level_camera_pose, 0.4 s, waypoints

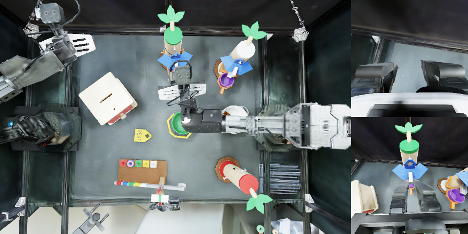R 28 662 198, -11 50 86, 99 0 13, 9. L -309 648 295, -12 77 63, 98 1 18, 34. Camera 852, 3 100 6, 100 -3 0
R507666300489550586599500513009 L423662324488577563598501518034

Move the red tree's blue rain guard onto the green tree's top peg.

R506667302489550586599499513000
